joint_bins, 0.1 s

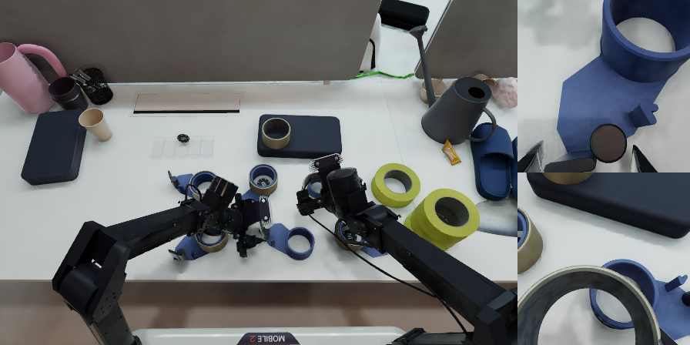R joints 27 83 52 -11 8 6, 379 -142 120, 69 21 -70, 29 -96 0, 85. L joints -32 105 60 -15 30 45, 303 12 32, 7 -66 -75, -99 -10 0, 58. Camera -8 -1 849, 51 2 -86, 0 -100 -2

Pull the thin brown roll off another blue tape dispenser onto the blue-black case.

118 144 145 127 123 124 204 130 123 131 118 129 130 173
